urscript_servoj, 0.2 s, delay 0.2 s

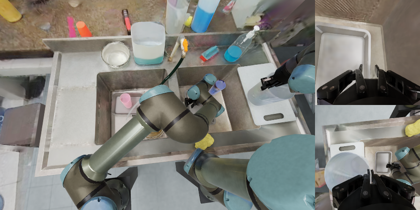R joints 44 -88 109 -115 -94 -43, 426 -527 494, -1 -8 -100, 5 100 -8, 6. L joints 34 -20 62 -115 -95 -53, 489 -275 73, -23 20 -95, 6 98 19, 44. Camera 188 57 1087, 31 -8 -95, -10 -99 5
servoj([0.7611, -1.5393, 1.9023, -2.0037, -1.6385, -0.7503]) # right
rq_move(238) # right
servoj([0.5955, -0.3553, 1.0811, -2.0145, -1.6562, -0.9193]) # left
rq_move(125) # left

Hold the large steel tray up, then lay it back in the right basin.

rq_move(255) # right
servoj([0.5983, -0.3271, 1.0533, -2.0060, -1.6570, -0.9067]) # left
rq_move(127) # left
